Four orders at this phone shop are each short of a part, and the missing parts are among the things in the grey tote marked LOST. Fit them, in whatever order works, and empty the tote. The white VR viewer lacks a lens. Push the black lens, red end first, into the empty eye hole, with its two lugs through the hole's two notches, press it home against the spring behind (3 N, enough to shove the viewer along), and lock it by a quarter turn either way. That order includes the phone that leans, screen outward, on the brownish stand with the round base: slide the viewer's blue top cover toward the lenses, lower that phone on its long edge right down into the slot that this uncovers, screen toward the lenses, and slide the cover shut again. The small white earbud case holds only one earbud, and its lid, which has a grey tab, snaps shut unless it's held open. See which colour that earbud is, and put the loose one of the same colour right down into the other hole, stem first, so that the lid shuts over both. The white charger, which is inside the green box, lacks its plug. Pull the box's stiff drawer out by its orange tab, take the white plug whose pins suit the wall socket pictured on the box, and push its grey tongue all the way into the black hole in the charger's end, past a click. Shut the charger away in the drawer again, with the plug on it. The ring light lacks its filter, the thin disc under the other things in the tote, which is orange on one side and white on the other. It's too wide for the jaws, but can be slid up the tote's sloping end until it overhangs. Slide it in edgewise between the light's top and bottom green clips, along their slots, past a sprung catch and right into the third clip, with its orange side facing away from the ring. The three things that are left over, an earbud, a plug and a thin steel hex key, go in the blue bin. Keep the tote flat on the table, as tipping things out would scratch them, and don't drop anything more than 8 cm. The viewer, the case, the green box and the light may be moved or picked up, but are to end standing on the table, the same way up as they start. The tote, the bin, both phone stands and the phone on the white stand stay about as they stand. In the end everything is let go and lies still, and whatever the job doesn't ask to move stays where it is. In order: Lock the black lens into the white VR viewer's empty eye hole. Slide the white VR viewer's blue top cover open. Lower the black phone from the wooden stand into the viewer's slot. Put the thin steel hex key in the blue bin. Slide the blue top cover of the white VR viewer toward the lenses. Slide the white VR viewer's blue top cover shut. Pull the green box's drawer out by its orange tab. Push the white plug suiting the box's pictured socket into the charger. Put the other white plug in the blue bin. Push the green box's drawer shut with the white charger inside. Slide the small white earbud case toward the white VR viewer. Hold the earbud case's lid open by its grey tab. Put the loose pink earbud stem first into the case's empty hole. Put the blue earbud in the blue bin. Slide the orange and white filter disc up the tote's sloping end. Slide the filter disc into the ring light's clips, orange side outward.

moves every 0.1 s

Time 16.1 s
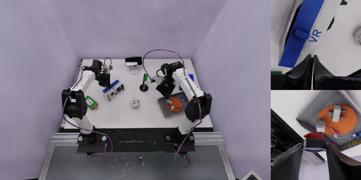C559 R559694360488599494553511584040 L456706387539588527591468472000

R458475494504511521490
R454476495505512522490
R461480497505510519490
R455481501506511521490
R451483504506512523490
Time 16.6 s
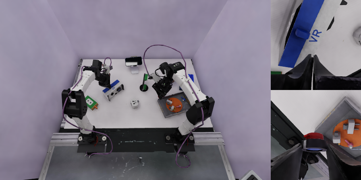C559 R547689357471596498560520578040 L456706387539588527591468472000

R458487505505510520490
R453489507506510522490
R449490509507511524490
R454490509507510521490
R450489511508510523490
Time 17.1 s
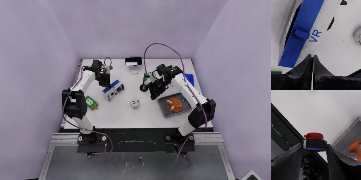C559 R534690357455589505565529570040 L456706387539588527591468472000

R446489515509511524490
R450491514508510523490
R447491516509510523490
R444490519509510525490
R446490519510510524490
